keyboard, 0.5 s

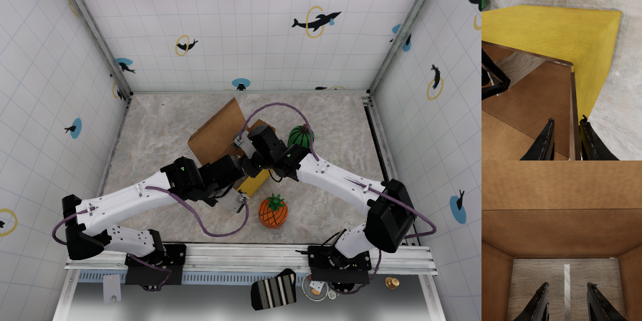R -14 753 439, -53 73 44, 64 0 76, 29. L -81 721 338, 15 87 47, -56 46 -69, 19. Camera 946, -3 87 50, 100 3 0

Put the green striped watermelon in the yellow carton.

R> d43 r53 s22 i1 q1 j2 L> a18 r39 s18 j1 z7
